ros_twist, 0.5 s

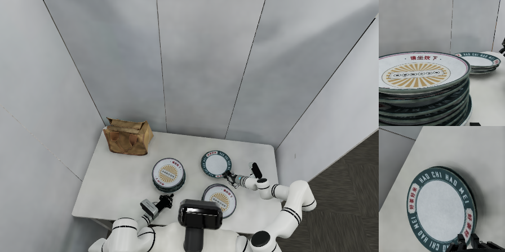R 416 -166 89, 43 44 -79, -57 -54 -62, 14. L 286 136 36, 76 -55 -35, -59 -81 0, 0. Camera -94 24 1387, 54 3 -84, 8 -100 2

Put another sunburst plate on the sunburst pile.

right_twist: {linear: {x: -0.070, y: 0.214, z: 0.048}, angular: {x: 0.02, y: -0.03, z: 0.15}}
right_gripper: {position: 0.014}
left_twist: {linear: {x: 0.000, y: 0.000, z: 0.000}, angular: {x: 0.00, y: 0.00, z: 0.00}}
left_gripper: {position: 0.000}
